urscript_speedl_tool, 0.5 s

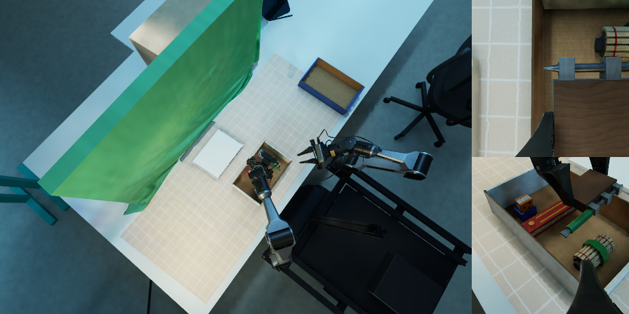R 321 1053 218, -86 49 -18, -20 1 98, 32. L 130 1115 192, 16 92 35, 81 8 -58, 78. Camera 1218, 0 98 21, 100 0 0

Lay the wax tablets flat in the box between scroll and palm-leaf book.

speedl(in_tool([0.000, 0.000, 0.000, 0.00, 0.00, 0.00]), a=5) # right
rq_move(173) # right
speedl(in_tool([-0.016, 0.005, 0.043, -0.08, -0.05, -0.03]), a=5) # left
rq_move(160) # left
